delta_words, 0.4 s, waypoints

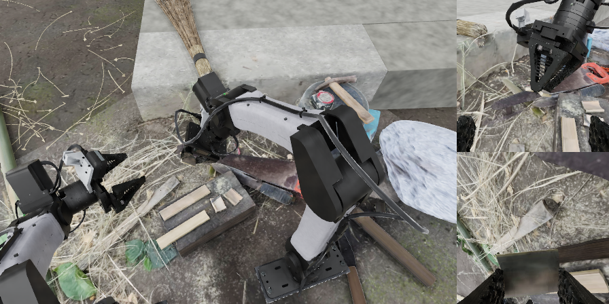R -95 631 413, -54 84 0, 84 54 -1, 39. L -214 563 336, 75 16 65, 66 -3 -75, 81. Camera 795, 0 83 56, 100 0 0

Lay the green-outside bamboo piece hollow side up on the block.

R left 12 up 57 near 14 tipnear 3 ccw 6 tipleft 26 close 5 L right 19 down 4 away 18 tipaway 1 cw 1 tipleft 1 open 1
